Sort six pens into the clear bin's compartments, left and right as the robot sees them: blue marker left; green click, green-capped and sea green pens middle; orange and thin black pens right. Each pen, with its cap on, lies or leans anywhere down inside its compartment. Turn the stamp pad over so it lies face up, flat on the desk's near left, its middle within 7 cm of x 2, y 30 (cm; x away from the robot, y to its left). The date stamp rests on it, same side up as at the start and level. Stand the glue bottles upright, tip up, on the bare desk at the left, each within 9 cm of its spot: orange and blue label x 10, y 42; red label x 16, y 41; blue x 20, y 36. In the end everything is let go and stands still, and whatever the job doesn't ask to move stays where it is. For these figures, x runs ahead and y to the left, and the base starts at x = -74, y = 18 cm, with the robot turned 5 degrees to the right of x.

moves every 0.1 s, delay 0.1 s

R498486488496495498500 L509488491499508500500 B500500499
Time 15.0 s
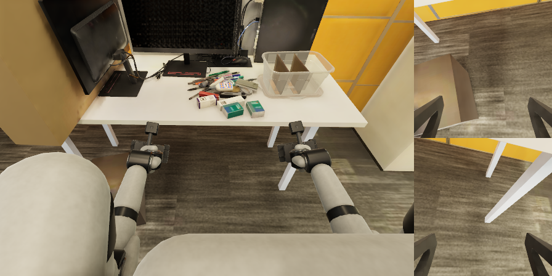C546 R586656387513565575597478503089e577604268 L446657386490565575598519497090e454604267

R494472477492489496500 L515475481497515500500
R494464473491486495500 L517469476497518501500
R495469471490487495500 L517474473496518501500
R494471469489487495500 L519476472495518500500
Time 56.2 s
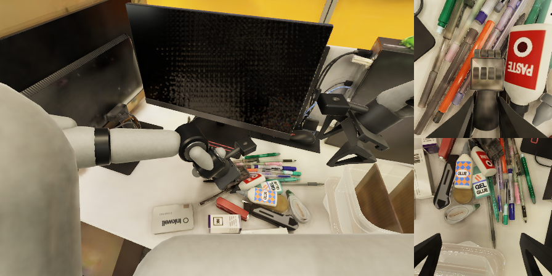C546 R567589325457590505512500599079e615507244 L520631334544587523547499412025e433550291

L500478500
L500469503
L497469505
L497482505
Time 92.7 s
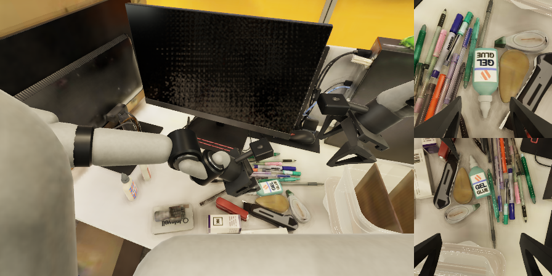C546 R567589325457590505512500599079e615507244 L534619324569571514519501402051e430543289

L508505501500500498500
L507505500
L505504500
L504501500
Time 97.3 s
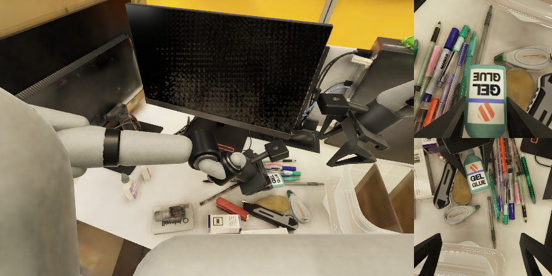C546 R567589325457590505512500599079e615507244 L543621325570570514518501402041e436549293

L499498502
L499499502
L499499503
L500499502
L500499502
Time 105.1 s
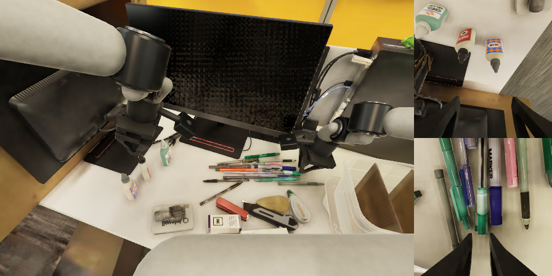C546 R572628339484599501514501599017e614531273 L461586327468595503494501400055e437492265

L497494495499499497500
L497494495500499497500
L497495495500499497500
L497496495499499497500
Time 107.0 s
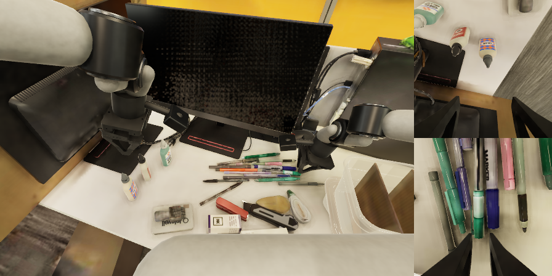C546 R572630340482598503514499599017e614532273 L459582324474597501497501400055e434491257

R499506499
R498505499
R498506499
R499508499
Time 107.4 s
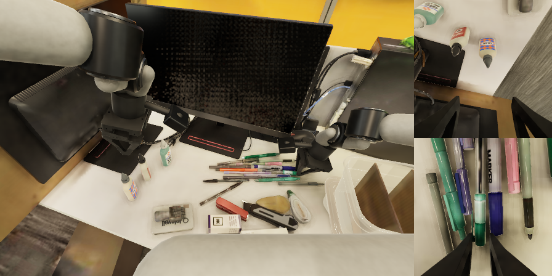C546 R571632340481598503514500599017e614533274 L459582324474597501497501400055e434491257

R499507498
R499504499
hold
hold
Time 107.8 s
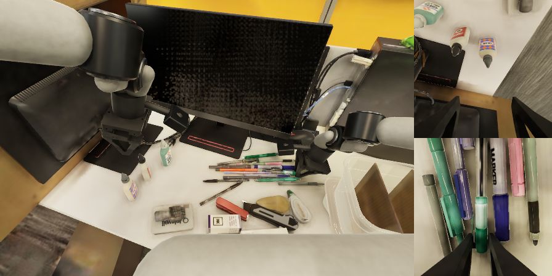C546 R571634340481598502514500599017e613535274 L459582324474597501497501400055e434491257

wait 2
R500500500500501500495
R500500500500501500495
R500500499500500500494
R500500499500500500495
R500500499500500500495
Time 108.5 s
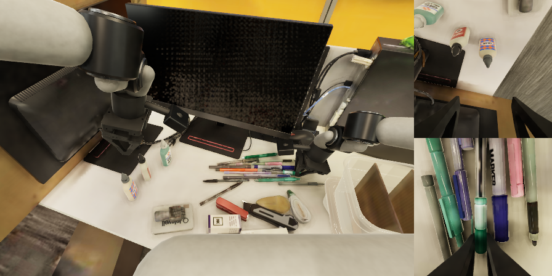C546 R571634340481598503514500599011e613535274 L459582324474597501497501400055e434491257

R500500499500500500495
R500500499500500500495
R501489499500500500506
R500478500
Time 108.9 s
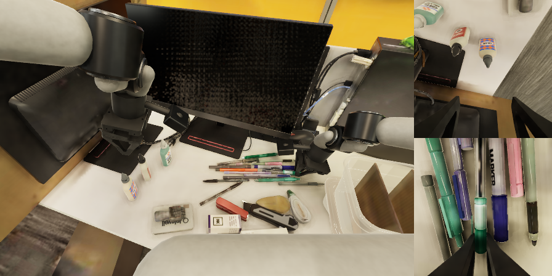C546 R571634340481598503514500599011e613534274 L459582324474597501497501400055e434491257

R501470502
R502469501
R502481499
R501492499
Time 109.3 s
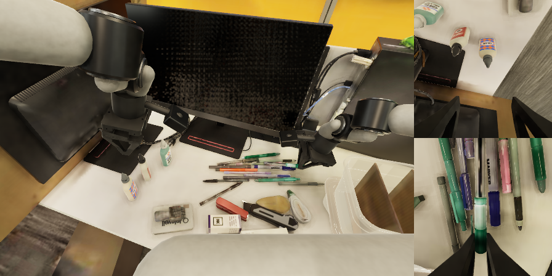C546 R571625340481598504513498599011e614529272 L459582324474597501497501400055e434491257

R501498498
R500499498
R500499498
hold
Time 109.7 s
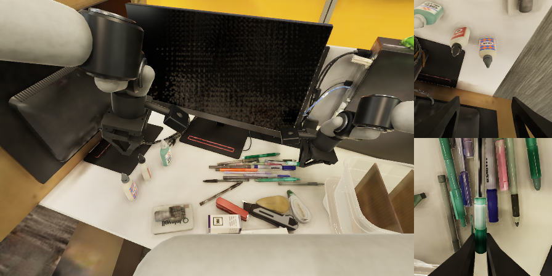C546 R571624340481598504513499599011e614528271 L459582324474597501497501400055e434491257

hold
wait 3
R503477496501496498500
R506455491502491497500
R511442493505487495500
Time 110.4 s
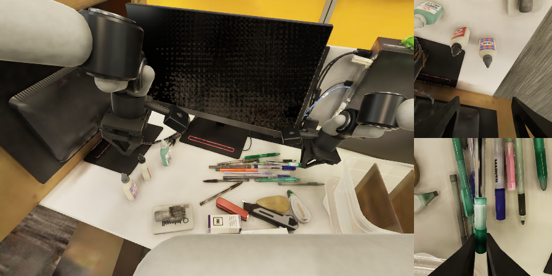C546 R571619337481598501510501600011e614525268 L459582324474597501497501400055e434491257

R517444494506486494500
R519458489505484493500
R523468490505483493500
R525478489504483493500
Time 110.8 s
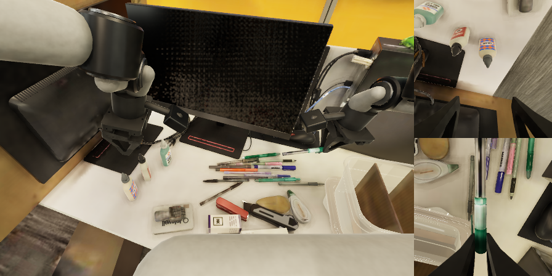C546 R577598334489599505488494599011e615512256 L459582324474597501497500400055e434491257

R526482490505483492500
R526488489505482493500
R527490489504482493500
R528492490504483493500
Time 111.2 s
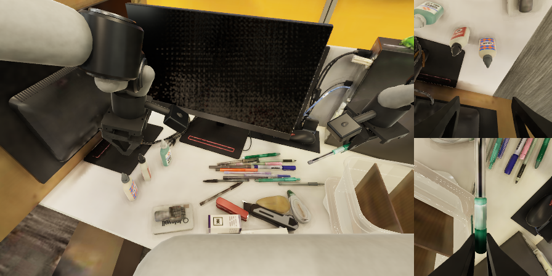C546 R587591329497599510459490591011e614506244 L459582324474597501497500400055e434491257

R530493492505484493500
R530493492505484493500
R529493491505483493500
R528493492505483493500
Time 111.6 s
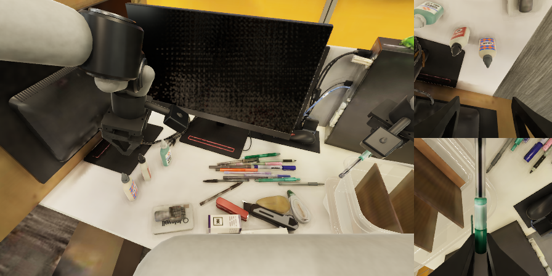C546 R598588325504599517437490577011e613504236 L459582324474597501497500400055e434491257

R528492492505483493500
R527494491504483493500
R527495492504483493500
R524504493505483493500
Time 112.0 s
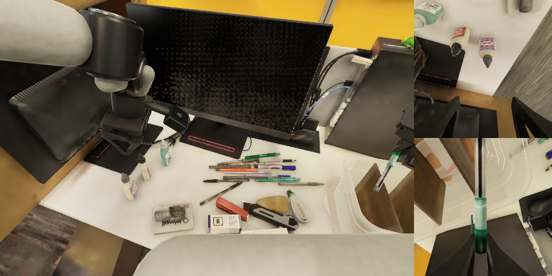C546 R607586322508597523421492561011e612502232 L459582324474597501497500400055e434491257

R522511493505483494500
R513525492502485495500
R508535494501488496500
R503537496501490497500
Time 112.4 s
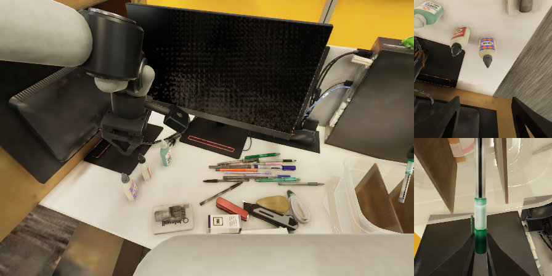C546 R615591320511594533409497541011e611503230 L459582324474597501497500400055e434491257

R500536498501492498500
R499533500501493498500
R499531498500494498500
R500525498500495499500
